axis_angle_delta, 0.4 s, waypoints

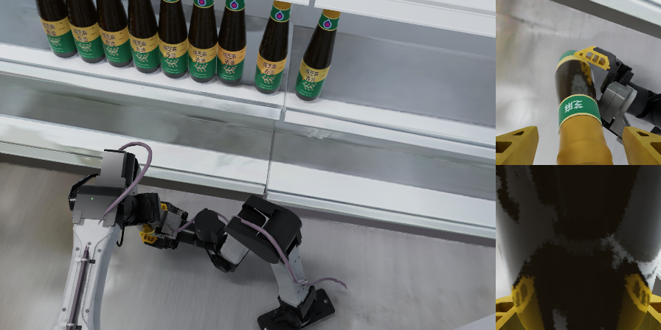R 349 45 116, 65 76 -9, 74 -60 31, 60. L 307 68 272, 33 -23 -92, -28 -95 13, 60. Camera -130 81 1108, 46 -30 -84, -41 -91 10

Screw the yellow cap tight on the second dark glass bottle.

right position: 0.6 -0.8 -0.5; rotation: -0.60 -0.23 -0.77 4.0; gripper: 2.0
left position: -1.9 3.1 3.3; rotation: 0.33 -0.88 0.35 2.8; gripper: 6.0
